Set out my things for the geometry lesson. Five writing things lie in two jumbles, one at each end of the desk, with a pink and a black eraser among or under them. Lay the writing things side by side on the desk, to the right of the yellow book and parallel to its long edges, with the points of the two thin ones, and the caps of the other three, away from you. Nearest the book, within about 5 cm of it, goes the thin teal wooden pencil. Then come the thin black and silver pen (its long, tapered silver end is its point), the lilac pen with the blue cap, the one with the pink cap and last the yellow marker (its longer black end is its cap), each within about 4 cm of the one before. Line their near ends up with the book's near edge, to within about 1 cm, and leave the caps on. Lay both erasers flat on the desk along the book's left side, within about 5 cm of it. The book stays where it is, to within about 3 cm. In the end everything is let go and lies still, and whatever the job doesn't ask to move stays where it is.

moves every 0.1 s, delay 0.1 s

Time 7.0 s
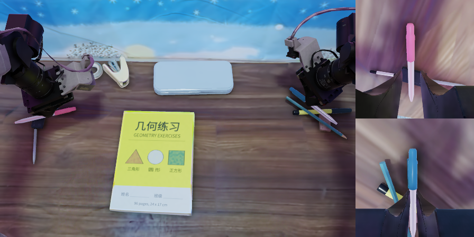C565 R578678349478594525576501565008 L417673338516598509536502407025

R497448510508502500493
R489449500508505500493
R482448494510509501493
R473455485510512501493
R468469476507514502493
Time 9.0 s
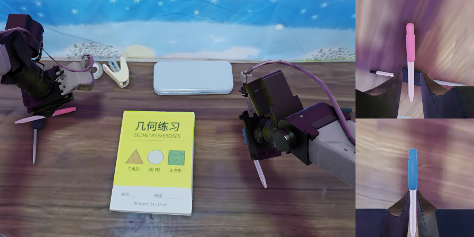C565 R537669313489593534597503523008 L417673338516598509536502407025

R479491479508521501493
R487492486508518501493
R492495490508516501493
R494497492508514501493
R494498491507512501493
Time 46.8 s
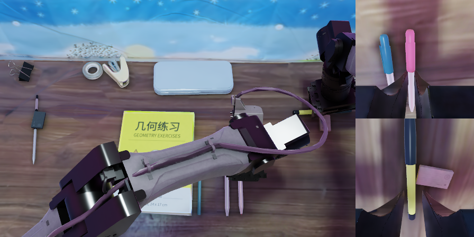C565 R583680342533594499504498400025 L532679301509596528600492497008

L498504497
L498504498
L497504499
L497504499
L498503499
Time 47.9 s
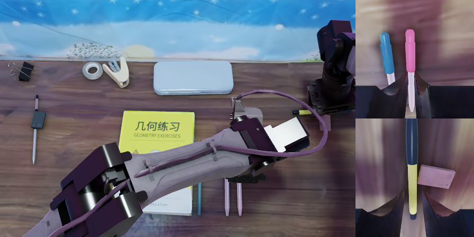C565 R583680342532595500504499400018 L531680301507596528600493497009

R500501499500500499490 L500500500500500500510
R500501499500500499493
R500500498500500499493
R500500498499500499493
R500488504502500499492 L504483502501500498500
R501476510506500500493 L508467505502500495500
R501470510506500500492 L507454506503499494500
R500465510506500500492 L505446506503499494500
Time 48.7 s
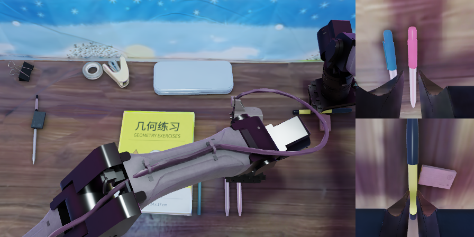C565 R583680342532595500504499400009 L531678300507596528600494497020

R500456511507500499493 L492447508502494494500
R499450511508499499493 L483447512503490493500
R495448507509496499493 L472453514503486493500
R493448504510492499492 L461460518502483494500
R489455497509488499493 L456469520502481495532
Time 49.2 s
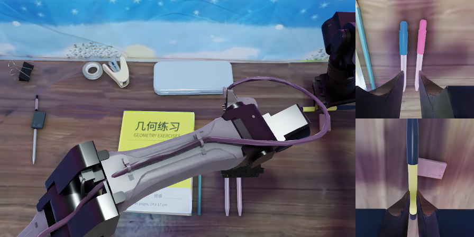C565 R583674341532595499505497400009 L527669300505596528600494503020

R483464490507484499493 L456476519502481495532
R479476482504481499493 L458479517502481494518
R479484482504480499493 L459478517502481494500
R480486481504480499493 L459477517502481494500
R480485481504480499492 L459478517502481494500
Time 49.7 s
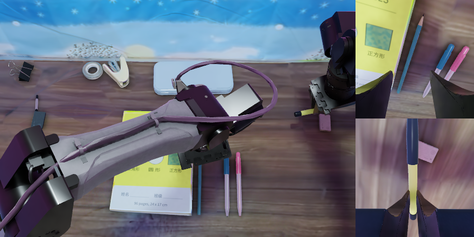C565 R578666336532594509524502403009 L507667307497596526596495529052

R479484482504480499492 L459481516502482495500
R478485482503480500493 L459483515502482495500
R478488481503480500493 L459484514502482495500
R478489480503480500493 L458484514502482496500
R478490479503480501492 L459484514502482496500
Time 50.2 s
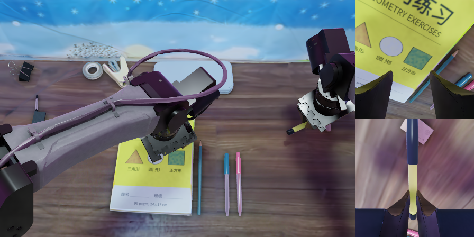C565 R571666327531594517546501411009 L489667312490597523586496551052

R478490480503480501492 L459485513502482496500
R478490480503480501493 L459486512502482496500
R477491480502480502493 L459486513503483495500
R477492480502480502492 L459486513503483495500
R477492480502480502493 L459487512502483496500
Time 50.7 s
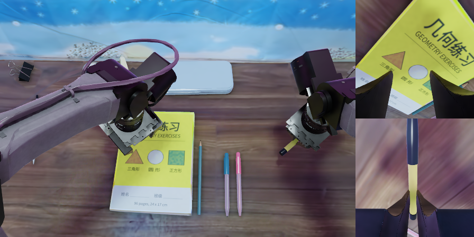C565 R564667318527594523565500424009 L471668317484597519572498569052

R477492480503480502493 L460487511502483496500
R477492480503480502493 L460488510502483496500
R477492480502480502492 L459488509502483495500
R478493480502480503493 L459488510502483495500
R477493480502480503492 L460488510502483495500
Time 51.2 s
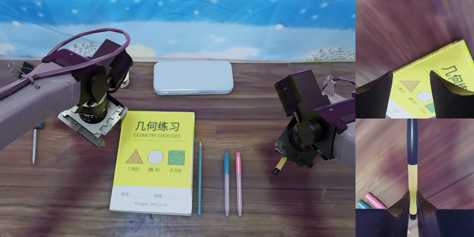C565 R556668309521594528581499442009 L453668321480597513554500584052

R477492480503480503492 L461488510503483495500
R476492481503480503492 L461488510503483495500
R477491481503481504493 L461487510503483495500
R477492481503481504492 L461486511504483496500
R477492480503481504493 L461486512504484496500
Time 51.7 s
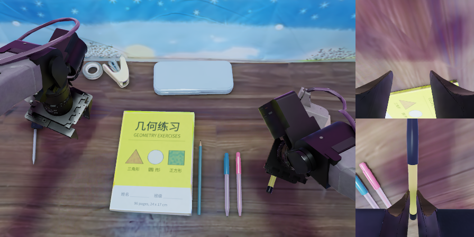C565 R549668301514594532593499463009 L436669326479598506532501595052

R477493480502480504492 L462486513504484496500
R477494480502481504492 L461486515504483496500
R478496482502482504492 L461487517504483496500
R481498484502484504492 L464490516504484496500
R485497489502489504493 L475493512503489496500
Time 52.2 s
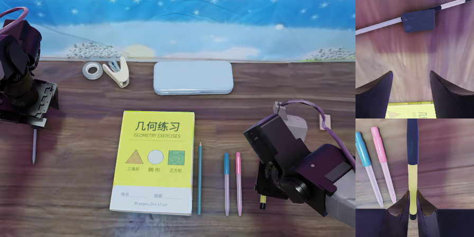C565 R542669293505594535599500485009 L419668330479598503509499600052

R489499493502492504492 L481497511502491497500
R490501496502494504492 L484498512503492497500
R492502496501495503492 L484500512503492497500
R492502496501496503492 L485498511504493497500
R492500497501496503492 L490495511504495497500
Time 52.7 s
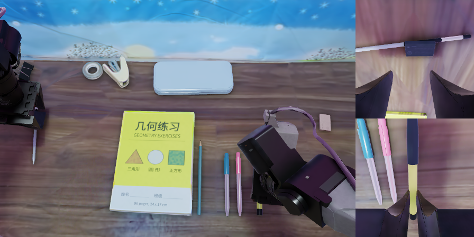C565 R540671292502593536600501492009 L411671331480598498497501600052

R493500497500497503493 L494496510504497498500
R493500497500497503492 L497498510504498498500
R493501498500497503492 L498500510505498498500
R494502497500497503492 L498501507503498498500
R494503497500497502492 L499504503502498498500
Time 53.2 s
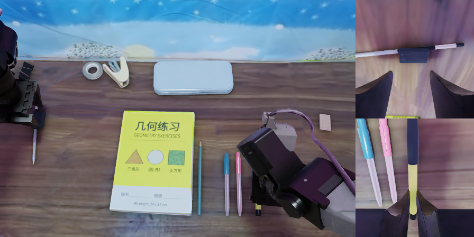C565 R540673292501593537600502492009 L409672333480598500495499600052

R494503497500497502492 L499505501501498497500
R494501497500497502493 L499503500501499497500
R494499497500498502492 L500501499
R494498498500498502492
R494497498500498502492
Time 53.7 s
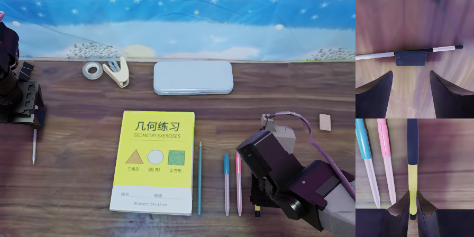C565 R540674291501593537600502493009 L409674334480598501495498600052

R494497498500498502492 L499498500
R495497499 L499498500
R496497500 L499498500
R497497501 L500498500
R497497501 L500497501
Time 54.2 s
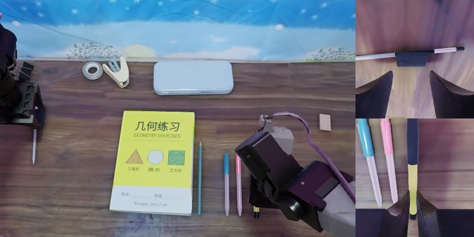C565 R539674291500593536600502494009 L409675334482598501494498600052

R498497501 L500497501
R498497502 L499497501
R499497502 L499498501
R499497502 L499498501
R499497502 L500498501
R499498502 L500498501
R499498502 L500498501
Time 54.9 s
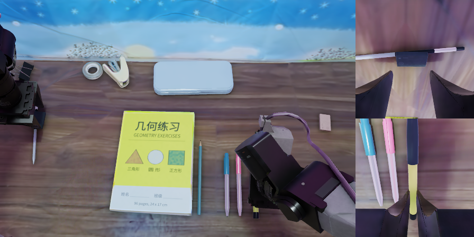C565 R539674290499593536600503495009 L409674334483599501493498600052

R499498501 L500498501
R499498501 L500498501
R499498502 L500498501
R499499501 L500498501
L500498501
L500498501
L500498501
L500498501
L500498501
L500498501
L500498501
R500501501 L499502500500500501500
R499502501499499500492 L498507500499501501500
R499505502 L497511500
R498508503497499499492 L497514499497502500500
R499512502496499498492 L498517497495501500500
R501514500495499497492 L498520496494501500500
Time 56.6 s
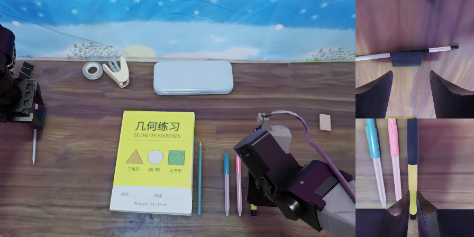C565 R537674292498593537600504495009 L409674335483598504495495600052

R502511500496500498492 L498520496495500500500
R502510500497500498492 L498520496495500500500
R501511500497500498492 L498520495494500500500
R502511500497500498492 L498520493493500500500
R502511500496500498492 L498519493494500500500
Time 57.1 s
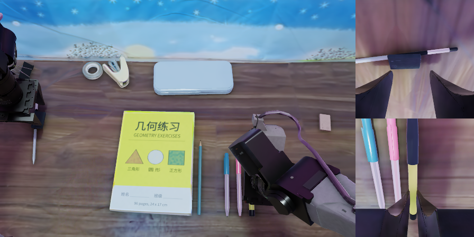C565 R537677292500594534600502496009 L409676336483598503496496600052

R502508500497500499492 L498516494495500500500
R502507499 L498515494495499500500
R503505499 L498515494495499500500
R503505499 L498515494495499500500
R503505498 L498513494495499500500
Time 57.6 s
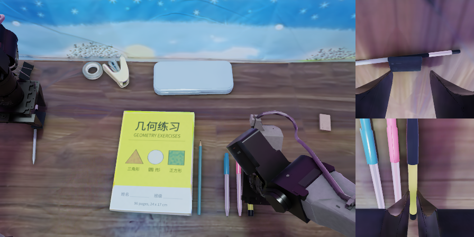C565 R537678292500594533600502496009 L409677336483598503496497600052

R503505498 L498509495497499500500
R503505499 L499507496
R503504499 L499507496
R503503499 L499507496
R502502499 L499506496
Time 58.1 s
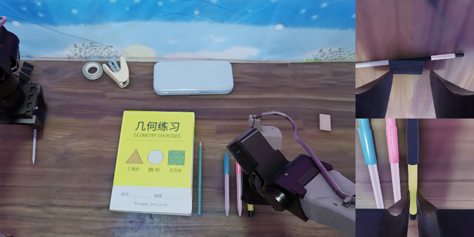C565 R537679292500595532600501497009 L409678335483599501496498600052

R502502499 L499506496
R502502499 L499506496
R502501499 L499506496
R501501499 L499506496
R501501498 L499506496
R501501498 L499506496
R501501498 L499506496
R501501498 L499506496
R501501498 L499506496
R501501499 L499506496
R501501499 L500500496497502500505
R501501498 L500493495497503500505
R501501498 L500493496498503500507
L500494496498503501505
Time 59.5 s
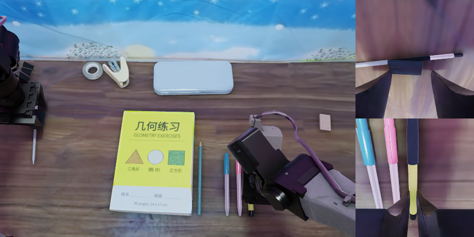C565 R537679292500595532600501497009 L408679335483599499496500600056

L500496501
L501497502
L502498502
L503499501
L503499503
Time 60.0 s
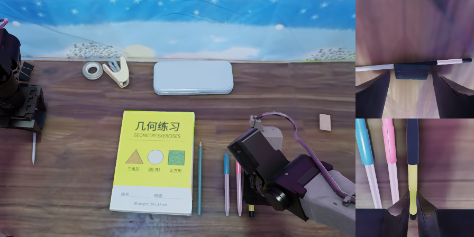C565 R537680292500595531600501497009 L408680333482598497497503600059

L503500503
L503501503
L503501502
L503500501
L503500501
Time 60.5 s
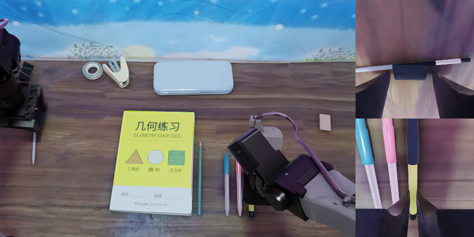C565 R537680292500595531600501497009 L408680334482598498498502600059

L503500501
L503500501
L503500501
L503500501
L503500501
L503500500
L503500500
L503500500
L503500500
L503500500
R500500501500500500514 L503500500500501499472
R500500501500500500514 L503500500500501499472
R500500500500500500512 L504500498500500499482
L503500498500500499490
L503500498499500499490
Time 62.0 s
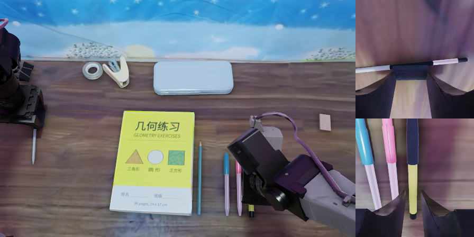C565 R537680292500595531600501497022 L408680335482598499498501600042

L503500497499501499490
R496487505503500502500 L502488505503501500490
R492474509505500504500 L501477511506500500490
R493463511505500504500 L501469510506500500490
R492454514505499504500 L500462510506500500490
R499456520505493503500 L503453514509501500490
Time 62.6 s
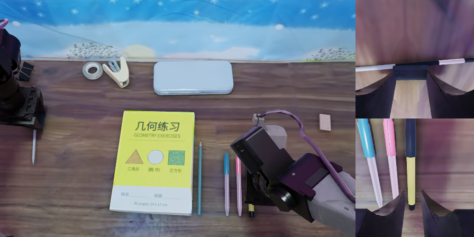C565 R538676291500595531600501497022 L408680333482598496498503600042

R508461525505487502500 L506446518512501500490
R516472529504480501500 L513447515513501498490
R519481530504473499500 L520452512513501497490
R521488530503469499536 L527461508512501495490
R520489532504467499536 L530468504511500494490
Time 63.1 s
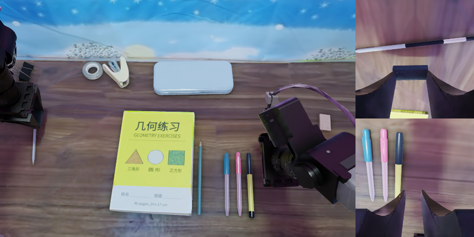C565 R546665299497594533600500510029 L411670331484599496500504600042

R519492534503466499520 L531476498509499494490
R519495533502465499500 L532482493507499493490
R520498533501465499500 L532485493506499493490
R520498533502464500500 L532485495507498493490
R519498533502464500500 L532484495507498493490
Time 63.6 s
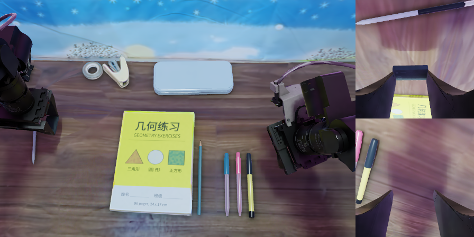C565 R558665308489595530591498542057 L422669325491600497502504600042

R520499531502465501500 L532484496508498492490
R520499531502465501500 L532484496508498492490
R520499532502465502500 L532485496507498492490
R520498533502465502500 L533485496507498492490
R520498535503466503500 L533486496507498492490
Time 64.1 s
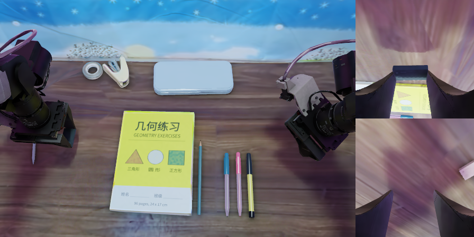C565 R569666317480596520570499571057 L433670318497600496503505600042

R521498536505466503500 L534485496507498491490
R521497537506467504500 L534484497508498491490
R521498536505467504500 L534486497508498491490
R519499535505469504500 L532487498508498491490
R512500529506475504500 L525487501507497492490
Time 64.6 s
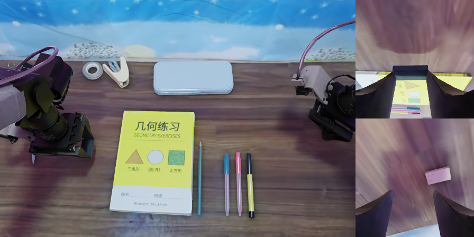C565 R580666326474596512544501590057 L443671312503600497505503600042

R509504525506480504500 L519490503506497494490
R506507520504484504500 L516492506506498494490
R506509518503486503500 L514494506506498495490
R504508514502489503500 L512492506506498495490
R501507512502493503500 L510492506505498496490
